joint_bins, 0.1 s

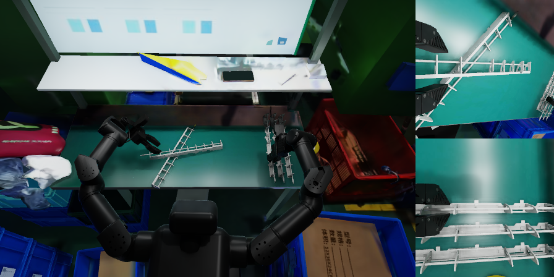R joints -101 -55 103 -62 -125 71 -26, 539 -419 39, 17 0 -98, -1 -100 0, 16. L joints -95 46 -99 -59 51 28 -77, 557 232 88, -4 -63 -78, -92 -27 27, 58. Camera -148 -44 1255, 56 0 -83, 3 -100 2

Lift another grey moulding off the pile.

128 128 128 127 128 128 128 40 128 128 128 128 128 128 128 137
